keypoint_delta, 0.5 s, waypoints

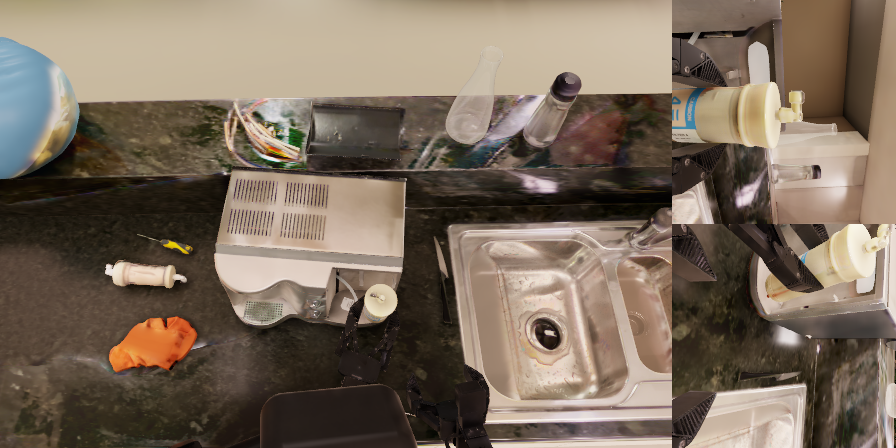R 215 1160 235, -14 58 80, 99 1 17, 103. L 98 1113 357, 32 -11 94, 95 4 -31, 56. Camera 1291, 1 90 44, 100 -1 0

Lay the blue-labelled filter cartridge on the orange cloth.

L503498479481499506521501494
